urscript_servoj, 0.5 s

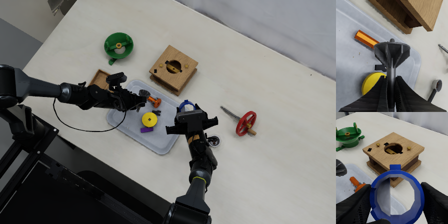R joints 14 84 -27 -54 -33 34, 323 -123 166, 64 61 -47, 69 -73 0, 54. L joints -48 94 -40 -94 -4 19, 274 36 104, 48 -42 -77, 32 -74 60, 10. Camera -31 -272 1307, 26 17 -95, 54 -84 0
servoj([0.2418, 1.4577, -0.4786, -0.9339, -0.5833, 0.5896]) # right
rq_move(118) # right
servoj([-0.8322, 1.6341, -0.6966, -1.6372, -0.0680, 0.3373]) # left
rq_move(230) # left

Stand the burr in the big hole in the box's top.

rq_move(149) # right
servoj([-0.6626, 1.7282, -0.8515, -1.4462, 0.2075, -0.1366]) # left
rq_move(255) # left
